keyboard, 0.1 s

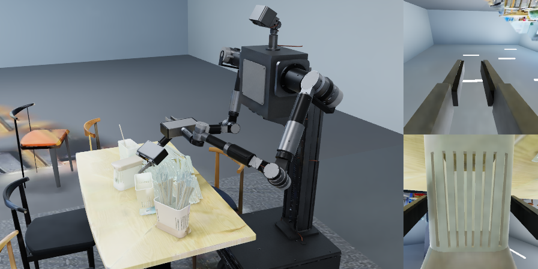R -328 859 1853, -65 51 -56, 65 0 -76, 82. L -146 575 1788, -45 -5 89, -89 2 -45, 17. Camera 927, 0 34 94, 100 0 0

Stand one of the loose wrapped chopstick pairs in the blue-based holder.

R> d4 r4 w4 L> x1
